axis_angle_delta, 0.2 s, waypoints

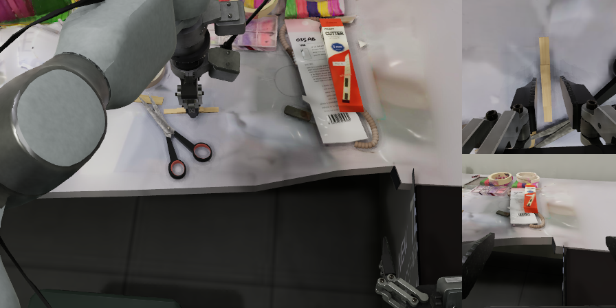R 416 -218 146, 95 13 -28, 13 -99 1, 100. L 660 116 15, -1 0 -100, -99 -13 1, 22. Camera 105 7 972, 44 4 -90, 8 -100 0

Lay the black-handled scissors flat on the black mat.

left position: 0.2 0.2 1.7; rotation: 0.75 -0.66 -0.09 0.4; gripper: 2.2
